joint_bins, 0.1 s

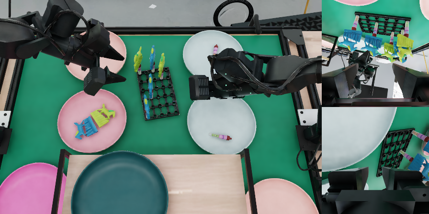R joints -17 83 40 -9 5 61, 117 -130 71, 27 57 -78, -26 82 51, 24. L joints 31 82 53 -12 23 7, 139 85 160, -1 -79 -62, 98 13 -18, 67. Camera -220 -14 749, 39 -1 -92, -1 -100 0

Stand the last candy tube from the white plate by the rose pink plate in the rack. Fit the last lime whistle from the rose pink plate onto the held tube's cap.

129 127 131 119 128 143 78 125 128 131 118 122 125 219
